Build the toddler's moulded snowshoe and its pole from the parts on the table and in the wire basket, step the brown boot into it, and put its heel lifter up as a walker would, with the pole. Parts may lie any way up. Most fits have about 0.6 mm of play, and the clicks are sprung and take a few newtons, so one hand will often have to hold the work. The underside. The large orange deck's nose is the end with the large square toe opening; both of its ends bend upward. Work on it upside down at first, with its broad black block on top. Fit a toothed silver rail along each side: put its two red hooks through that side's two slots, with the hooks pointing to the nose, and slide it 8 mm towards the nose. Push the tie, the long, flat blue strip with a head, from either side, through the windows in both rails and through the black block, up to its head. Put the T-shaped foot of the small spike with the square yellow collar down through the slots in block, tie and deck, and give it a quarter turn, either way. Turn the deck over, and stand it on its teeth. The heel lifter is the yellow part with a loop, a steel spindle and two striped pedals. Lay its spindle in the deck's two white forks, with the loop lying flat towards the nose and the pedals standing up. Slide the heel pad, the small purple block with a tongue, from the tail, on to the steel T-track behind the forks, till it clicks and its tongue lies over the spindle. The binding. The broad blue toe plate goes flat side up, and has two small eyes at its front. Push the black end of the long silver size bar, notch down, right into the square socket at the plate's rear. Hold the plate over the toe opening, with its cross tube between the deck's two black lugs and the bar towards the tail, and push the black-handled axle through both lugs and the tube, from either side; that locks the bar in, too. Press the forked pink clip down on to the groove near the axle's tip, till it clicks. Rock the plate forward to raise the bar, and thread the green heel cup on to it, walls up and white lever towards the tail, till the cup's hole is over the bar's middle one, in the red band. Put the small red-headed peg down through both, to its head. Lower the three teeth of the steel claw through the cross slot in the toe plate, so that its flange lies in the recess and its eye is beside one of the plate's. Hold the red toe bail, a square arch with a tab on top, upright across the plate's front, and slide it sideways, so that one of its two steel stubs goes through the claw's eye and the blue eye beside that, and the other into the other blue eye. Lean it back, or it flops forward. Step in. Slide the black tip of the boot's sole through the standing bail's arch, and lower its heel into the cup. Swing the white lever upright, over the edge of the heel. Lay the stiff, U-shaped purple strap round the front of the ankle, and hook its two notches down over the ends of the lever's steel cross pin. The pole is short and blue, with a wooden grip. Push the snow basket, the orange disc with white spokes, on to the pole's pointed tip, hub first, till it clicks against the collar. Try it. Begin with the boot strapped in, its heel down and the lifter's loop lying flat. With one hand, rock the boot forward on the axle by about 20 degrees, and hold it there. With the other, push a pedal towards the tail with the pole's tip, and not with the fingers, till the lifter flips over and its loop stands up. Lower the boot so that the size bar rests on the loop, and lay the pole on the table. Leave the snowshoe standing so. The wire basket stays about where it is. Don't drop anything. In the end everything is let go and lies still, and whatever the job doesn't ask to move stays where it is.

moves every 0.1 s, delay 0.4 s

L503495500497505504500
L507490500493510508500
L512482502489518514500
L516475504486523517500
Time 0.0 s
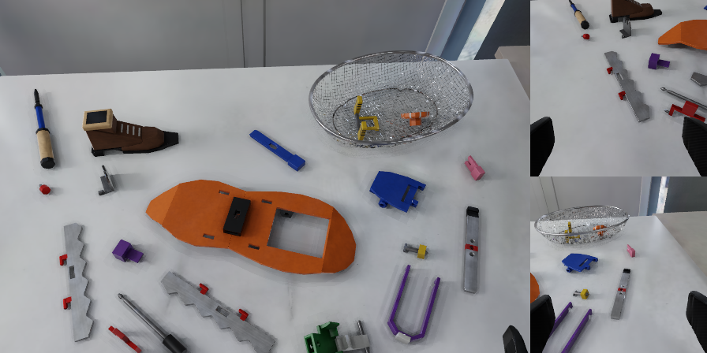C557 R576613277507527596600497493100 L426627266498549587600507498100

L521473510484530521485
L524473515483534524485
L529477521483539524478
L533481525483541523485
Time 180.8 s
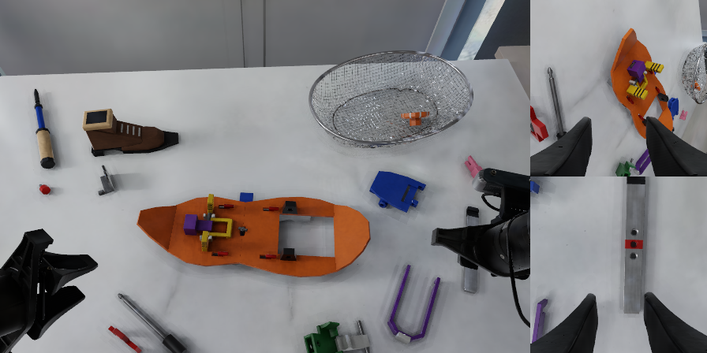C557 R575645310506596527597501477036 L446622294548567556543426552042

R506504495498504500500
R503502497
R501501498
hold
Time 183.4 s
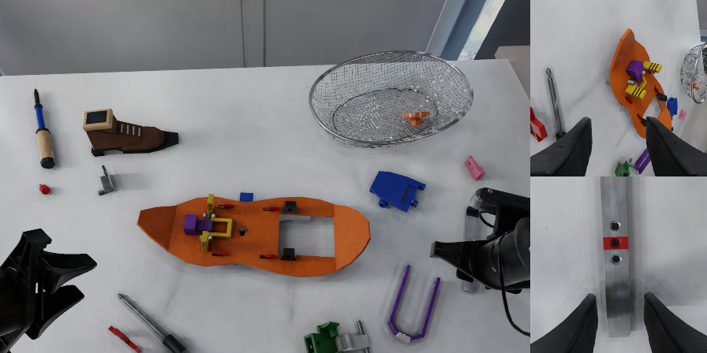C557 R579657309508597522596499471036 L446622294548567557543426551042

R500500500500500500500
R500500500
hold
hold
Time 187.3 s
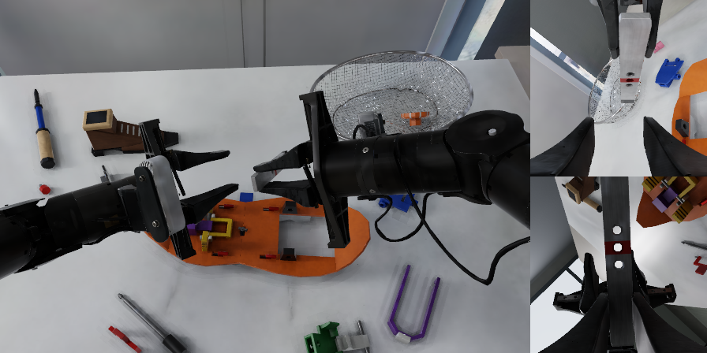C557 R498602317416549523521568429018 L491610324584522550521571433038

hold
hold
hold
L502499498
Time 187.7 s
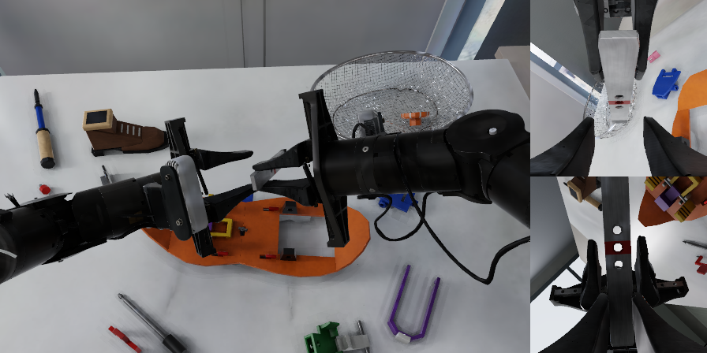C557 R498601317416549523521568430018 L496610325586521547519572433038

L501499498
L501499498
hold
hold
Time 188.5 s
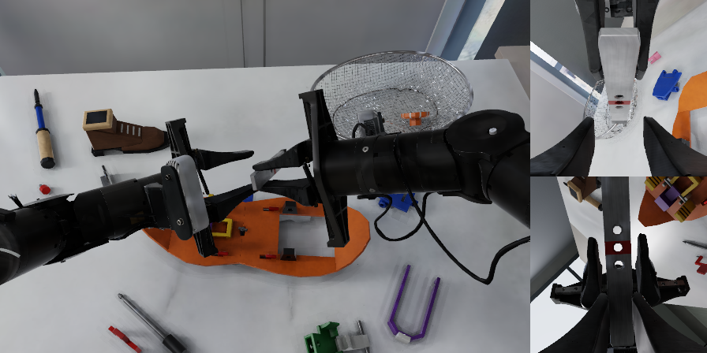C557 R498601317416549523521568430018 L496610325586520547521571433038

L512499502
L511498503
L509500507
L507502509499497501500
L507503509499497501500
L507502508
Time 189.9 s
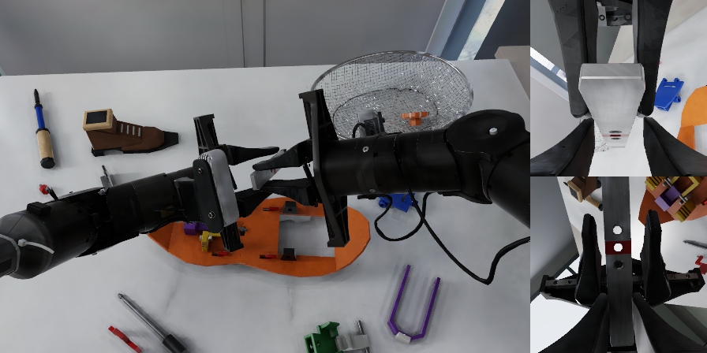C557 R498601317416549523521568430018 L504611327587520546520570432038

L499502503499499502483
L499502503499499501483
L499502503
L498501502
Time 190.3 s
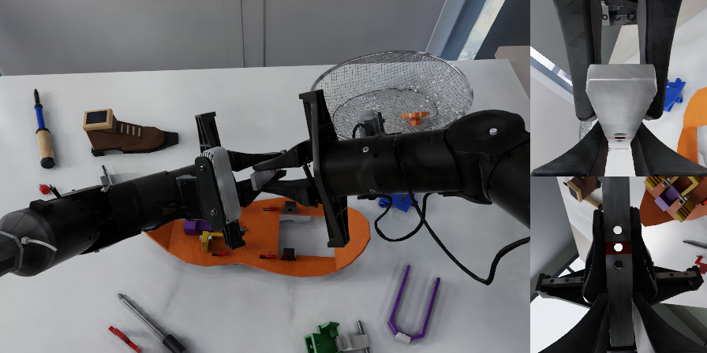C557 R498601317416549523521568430018 L504610327587519546521570432018

L498501502
L499501502
L499501502
L499501501
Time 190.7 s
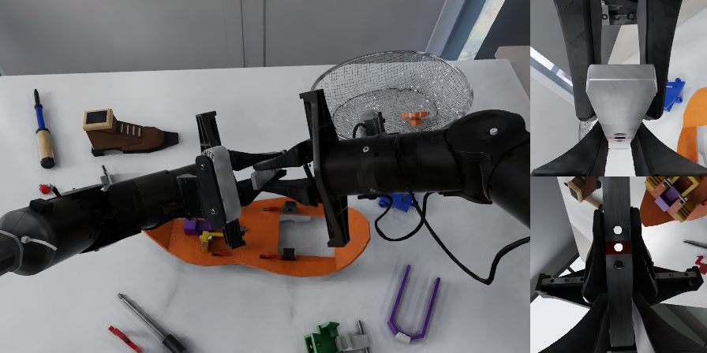C557 R498601317416549523520568430018 L504610328587520546520570432018

hold
hold
R500500500500500500514 L500500500
R500500500500500500512 L500499500
R513493497500500500509 L492495512498493499490
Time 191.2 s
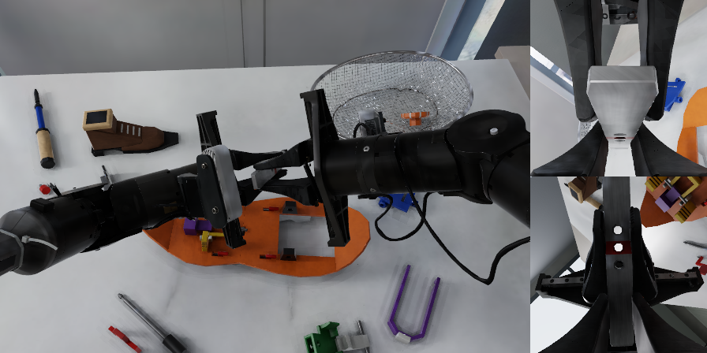C557 R498601318416549523520568430018 L505610328586520546520570431018

R525487494 L486487522495488496490
R545480489502499498516 L474481537489477491490
R560479485502499496516 L463475549485469487490
R560499497514492486526 L451474552481463483490
R555520511525485478518 L445475550478461480490
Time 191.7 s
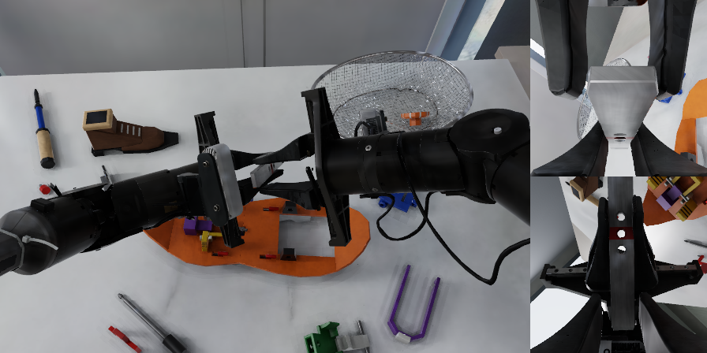C557 R499599317415548523520569431028 L503612330583524550522568430018

R549536523534478471526 L443480542476461476490
R547542530537476468518 L443485534475461474490
R546545530536473468514 L447490523475463472490
R547546529535471468506 L450493516475464471490
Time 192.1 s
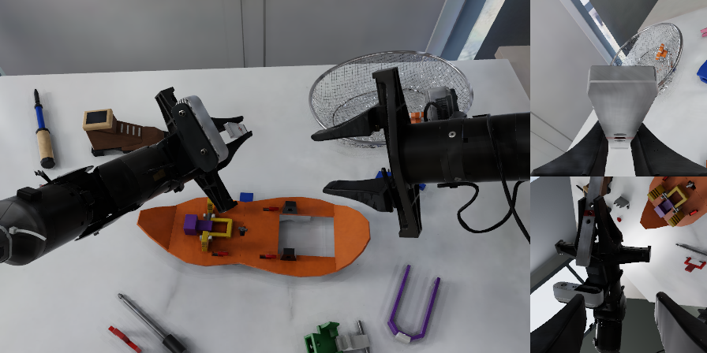C557 R516593316417550525527575440056 L490610345564528572553551432018

R548546528533469468500 L457495508475466469490
R549547527532468467500 L463497502477465468490
R535533519521478477500 L478493499487477478490
R521520511511489487500 L491489499496489488490
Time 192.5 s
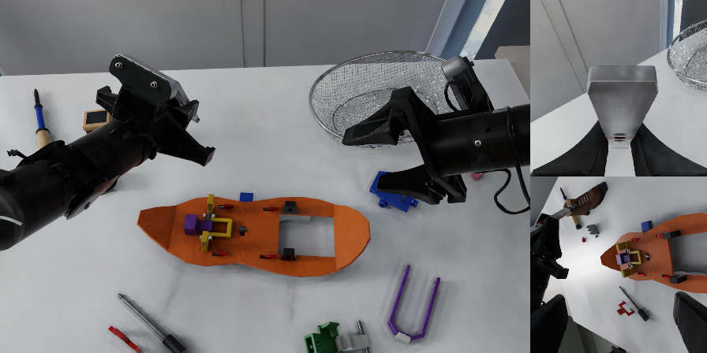C557 R530604324427563526562578486082 L470611354535540585589514457018

R511510505503497495500 L499485501502498495490
R507507504 L502483503505501498490
R506507503 L502483503505502499490
R506507503 L503483503505502499490
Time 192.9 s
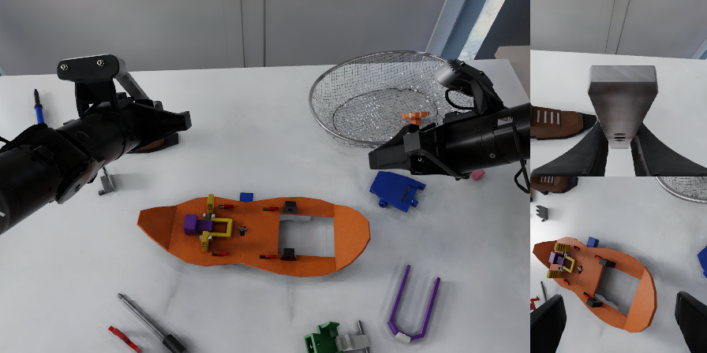C557 R541615331437573527577555531083 L459614354516554582598480494018

R505506502 L502485503505502499490
R503504501 L502489502504502499490
R502502501 L502494502
L502498501
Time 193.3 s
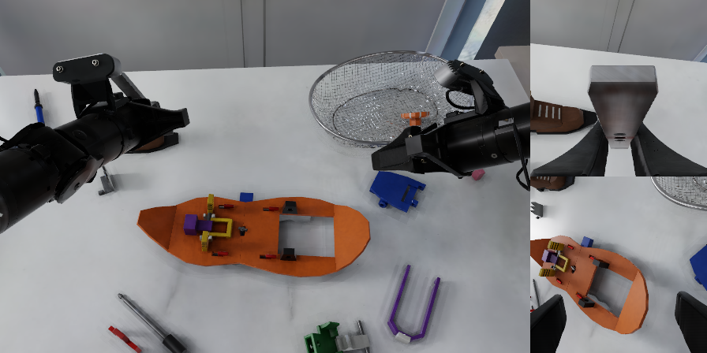C557 R542616332438574527578553533083 L459614354516555582597478496018

hold
hold
hold
R515513507509488490500 L494505496492493493490
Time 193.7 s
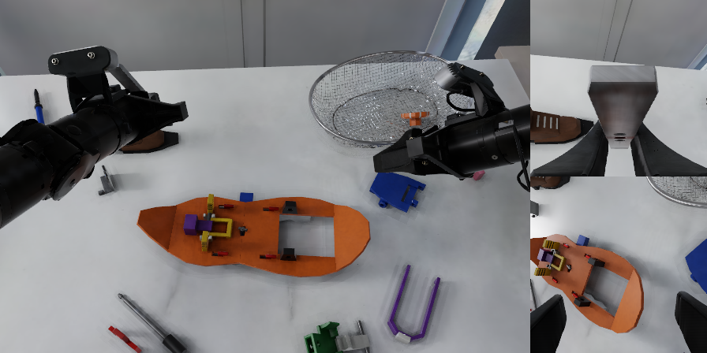C557 R543617332439574527578553533083 L459610355517551584597478494018

R515513507509488490500 L494507494488491489490
R527524511515479482500 L488512489478484479490
R535531513518471478500 L491515482472480471490
R543537516522463473500 L495517476467477465490
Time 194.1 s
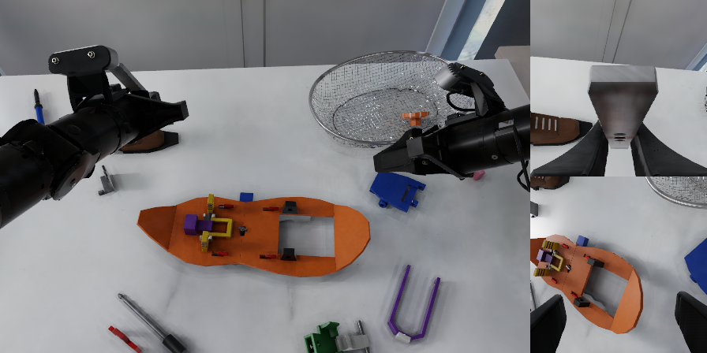C557 R544617332439575527578552534083 L459610355518551584597477494018

R542542514520463474500 L504518471465477464490
R537544512518465476500 L512518468464477463490
R518543510511477485500 L520515466463478463490
R502541508506488492500 L526513465462480463490
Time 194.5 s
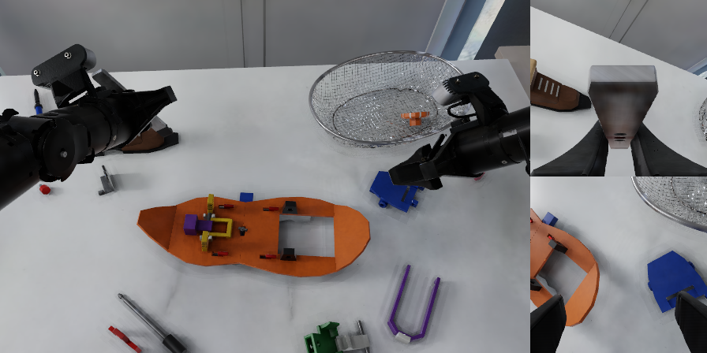C557 R553626337447580526574529561083 L456613352517563576587455519018

R495526505502496498500 L532513465461482463490
R494513501 L535514465459483464490
R493504498 L535519469459485467490
R494500497 L534522473459487469490
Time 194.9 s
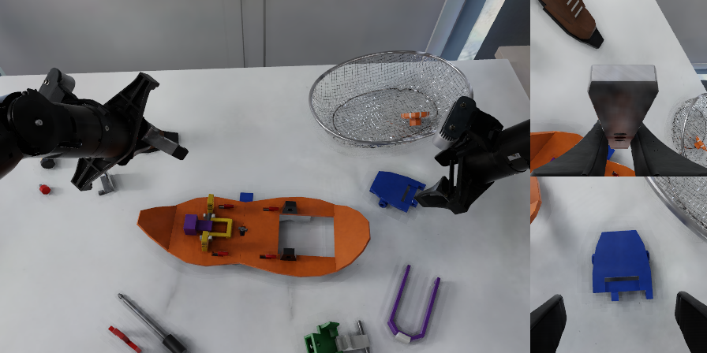C557 R563641341457587525551501586083 L460616343528577556554438557018

R494500497 L526525480465489476490
R494500497 L520527485471492482490
R495500498 L512519490481496490490
R496499499 L507511492489499494490
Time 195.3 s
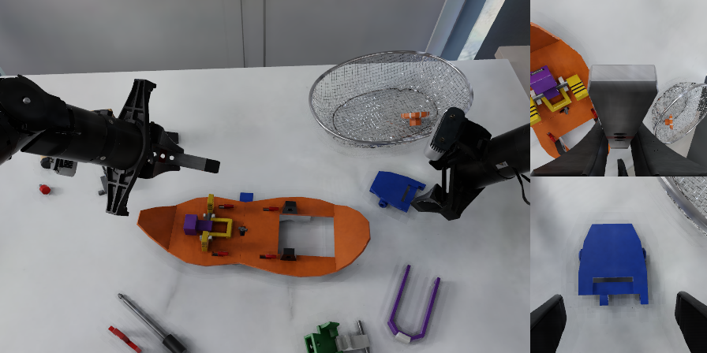C557 R563645342458587526549498587083 L470619335551579534516453587018

R498499499 L504504493494500497490
L503502493496501498490
L503503493496502498490
L503503492496502499490
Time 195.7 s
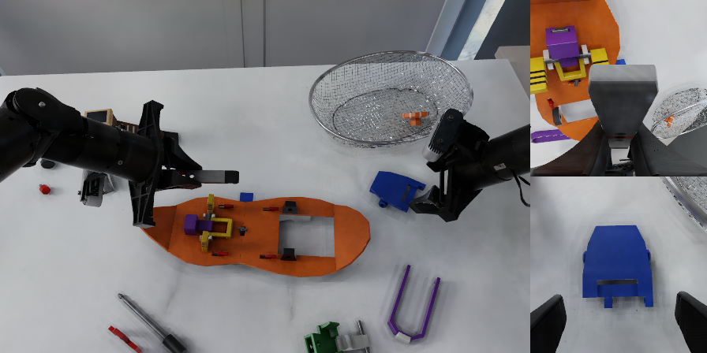C557 R562646342457587525549499587083 L476626332562576521499474597018

L503503493496502499490
L502503495497501499490
L501503497
hold
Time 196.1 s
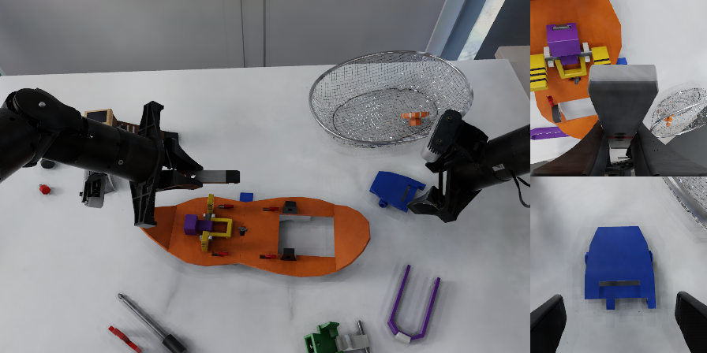C557 R562646341457587525549500587083 L476626332563575520498475597018

hold
hold
hold
hold
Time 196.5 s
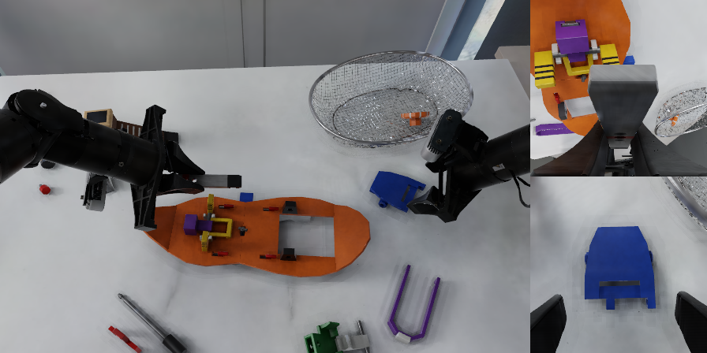C557 R562646341457587525549499587083 L477626331564575518499478598018

R498509502
R496516503
R495521504
R496520503
R496518504
R496516504
R496515505
R497514505
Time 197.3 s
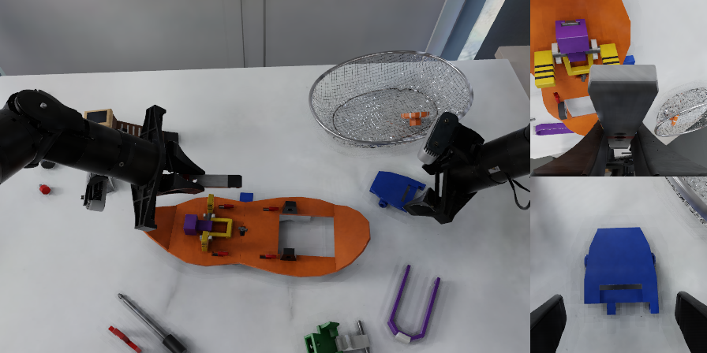C557 R561648342456586525550500587083 L477626331564575518499478598018

R497513505
R497511505
R498510505
R498509505
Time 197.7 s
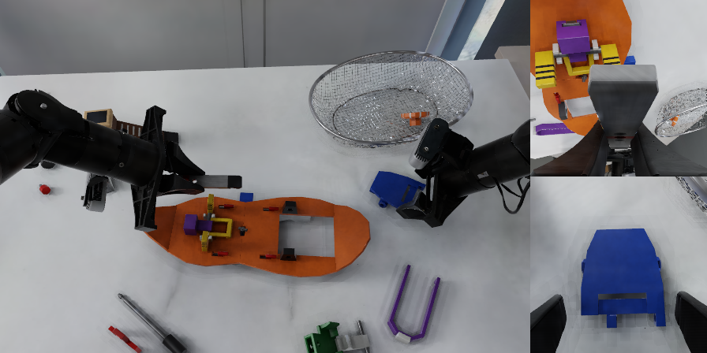C557 R559652342456586525550500587083 L477627331564575518499478598018

R500507504501500498460
R500505504501500498460
R501504503501500499460
R501504502500500499460
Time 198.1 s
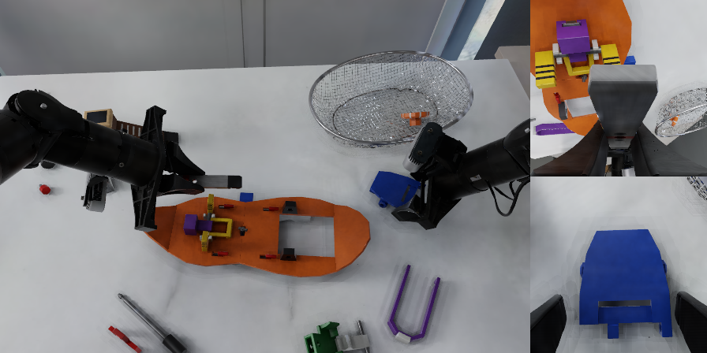C557 R558655343456587524550501587083 L477627331564575518499478598018

R501504502500500499460
R501504502500500499460
R501504502
R501504501
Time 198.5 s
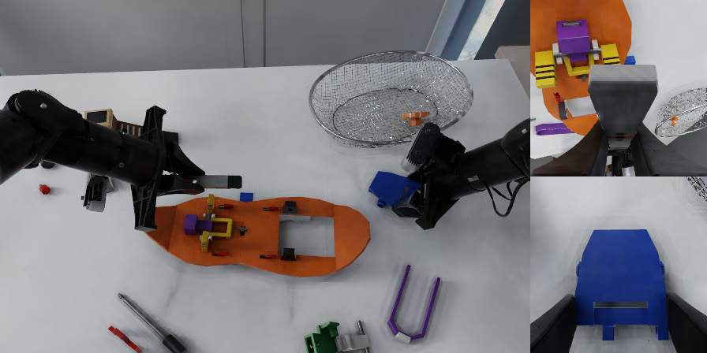C557 R558655343457587525550500587066 L477627331564575518499478598018

R501503500
R501503499
R501503499
R501503499
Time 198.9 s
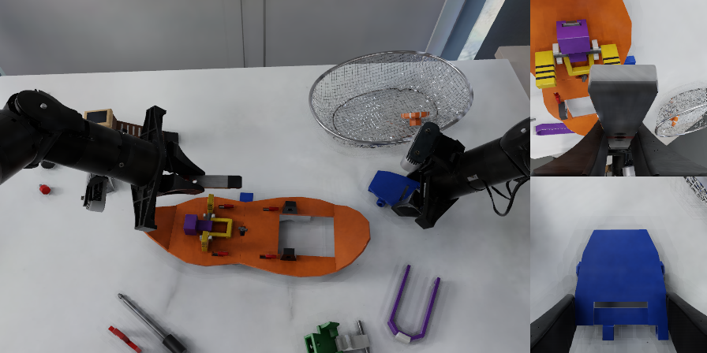C557 R558655344457587525550500587066 L477627331564575518499478598018

R501503499
R501503499
R501502500
R501487499 L491499500
R500472499 L481499500
R494451498501498500490 L484499500501500501490
R487431498502495501490 L491498501
R456432498507487502490 L508497500
R429443497511480501490 L520497500
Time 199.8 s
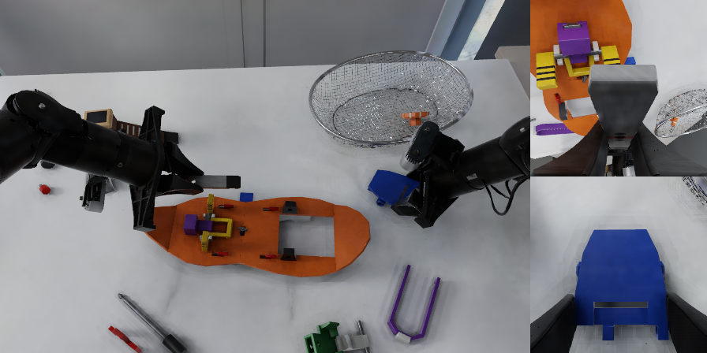C557 R558655344457587525550500587066 L475627331564575517498479598018

R410459489512474501490 L518497500
R405466483513471502490 L512496502
R412469480513473503490 L504497505
R419469479513476504490 L501497506503499501490
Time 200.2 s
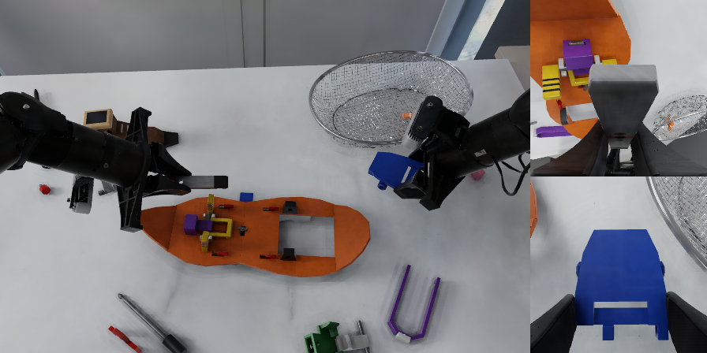C557 R552641344457587524544497590066 L473627331564575517497480598018

R437472482511481504490 L500496506503499501490
R450474484510485504490 L500496506
R471478491507492504490 L500497505
R485479497505497504490 L500498503
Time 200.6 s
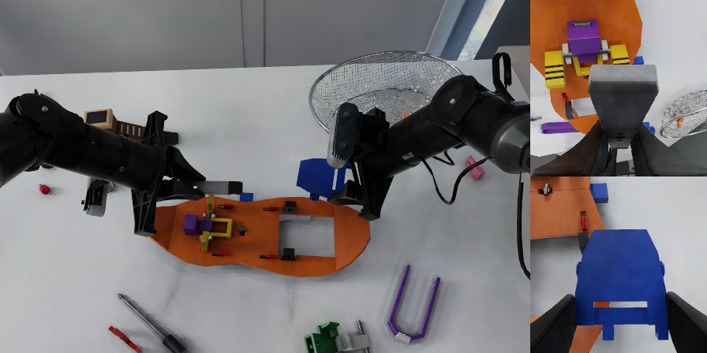C557 R523635337450585518514488598066 L477627329564575515500480598018

R495481500503500503490
R498483500503500503490
R498483500503500503490
R498482500503500503490
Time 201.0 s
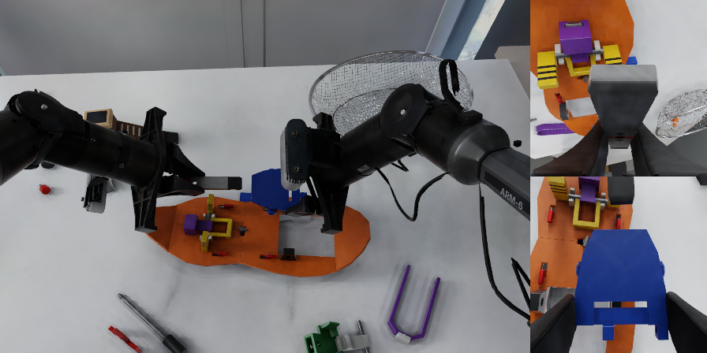C557 R508633331446583515498481598066 L477627330564575517498479598018

R498486500502500503490
R499492500
R500497499
hold
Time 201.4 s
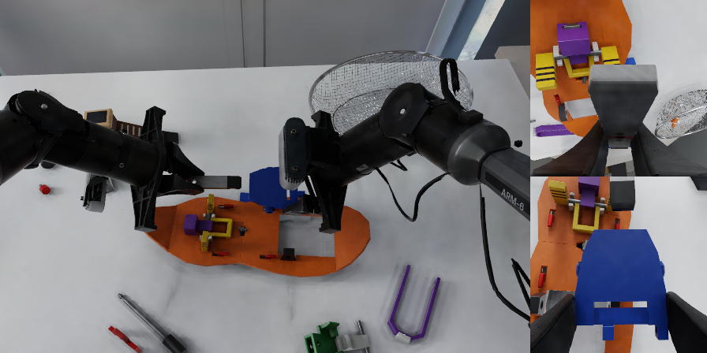C557 R508631332445582516498480598066 L476627331564575518498478598018

hold
hold
hold
hold
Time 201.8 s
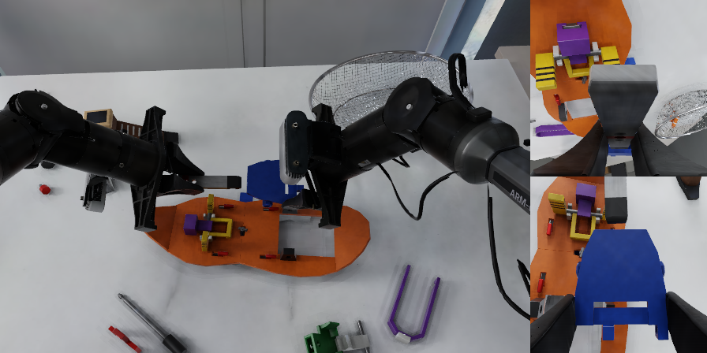C557 R507628332443580518499478597066 L476627331563575518498478598018

L500499501500501502490
L500498502500503504490
L503499502501502504490
L505502501
L505504498
L503504499
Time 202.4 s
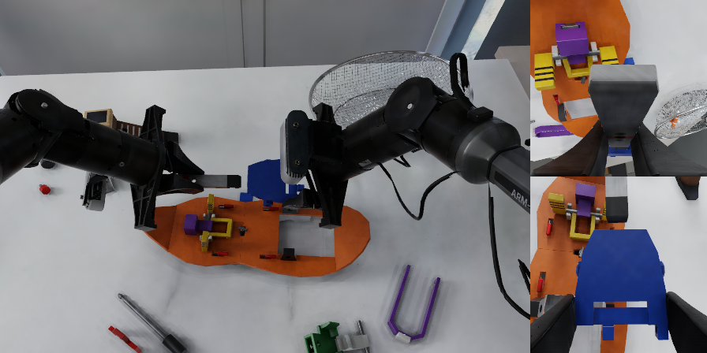C557 R507628332443580518499478597066 L476626331563576518499477597018

L501505499
L500505499
L500505499
L500505499
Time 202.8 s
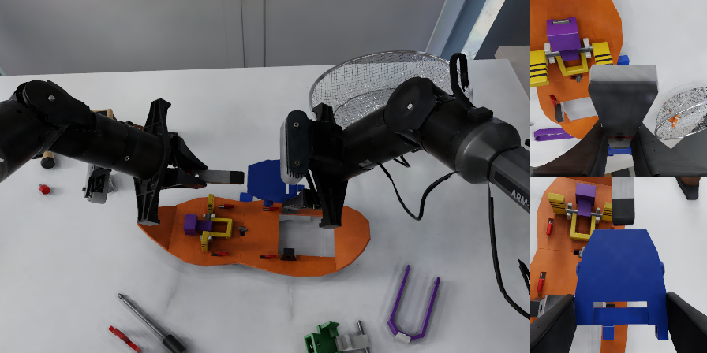C557 R507628332443580518499478597066 L477625332561577519501476597018

L500504499
L500502499
hold
hold
hold
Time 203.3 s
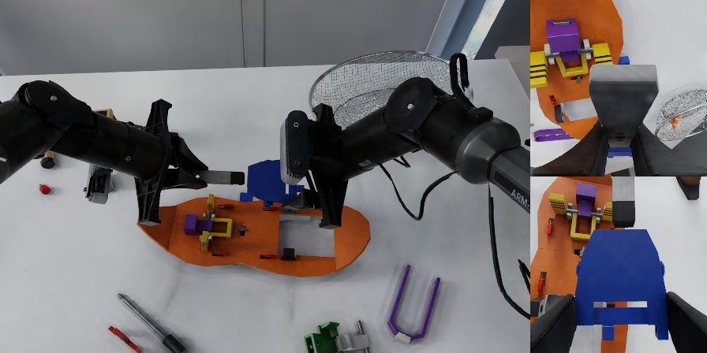C557 R507628332443580517499478598066 L477626332561577518501476597018

L500500498499500499490
L499500497
L499501497
L500501497
L500500497
L500500498
L500500498
L500499498
L501499498
